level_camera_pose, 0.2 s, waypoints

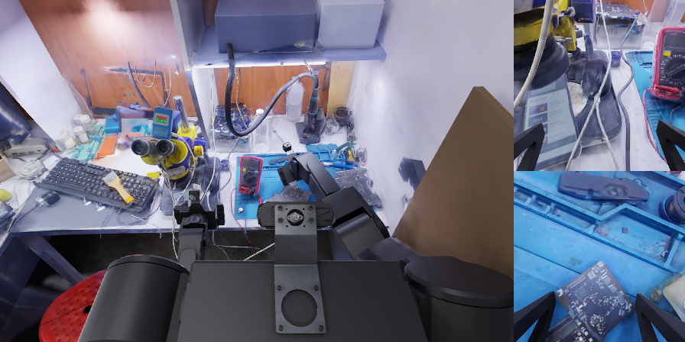R 110 841 761, -16 88 45, 91 -4 40, 71. L -187 758 576, -1 32 95, 100 0 2, 99. Camera 865, -2 73 69, 100 2 0
R528710440484588545591496540071 L453689394499532595600500502099

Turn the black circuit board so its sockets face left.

R530703439484588545592497539049
